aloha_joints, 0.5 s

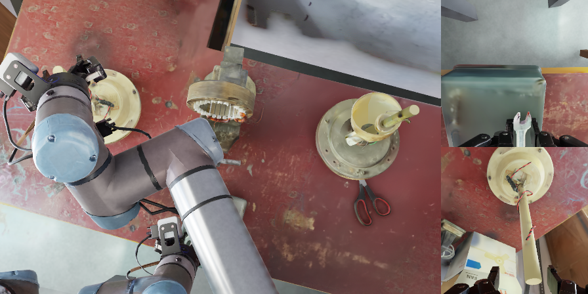R joints 122 -68 82 -148 -89 2, 601 239 346, 58 39 -71, -54 84 2, 61. L joints 15 -93 138 -142 -74 -64, 302 -13 79, 31 -5 -95, 16 99 1, 24. Camera 374 -78 1058, 16 2 -99, 11 -99 0
[0.261, -1.625, 2.413, -2.484, -1.289, -1.112, 0.27, 2.132, -1.183, 1.431, -2.587, -1.546, 0.027, 0.70]

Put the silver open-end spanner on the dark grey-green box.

[0.260, -1.621, 2.415, -2.490, -1.289, -1.113, 0.00, 2.135, -1.241, 1.459, -2.557, -1.548, 0.025, 0.70]
